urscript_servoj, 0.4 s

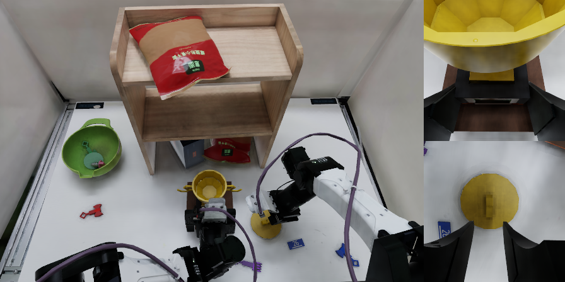R joints 14 94 65 -62 -30 -94, 256 -184 71, -15 48 -87, 95 30 0, 37. L joints -70 104 46 26 -68 -31, 272 2 85, 98 2 -21, 2 -100 1, 78. Camera 0 11 831, 56 -2 -83, -1 -100 2
servoj([0.2400, 1.6470, 1.1316, -1.0892, -0.5277, -1.6410]) # right
rq_move(149) # right
servoj([-1.2270, 1.8130, 0.7958, 0.4462, -1.1795, -0.5468]) # left
rq_move(31) # left

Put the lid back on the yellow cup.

servoj([0.2641, 1.6691, 1.0673, -0.9906, -0.5283, -1.6140]) # right
rq_move(151) # right
servoj([-1.2279, 1.8713, 0.7723, 0.5244, -1.1863, -0.5504]) # left
rq_move(146) # left
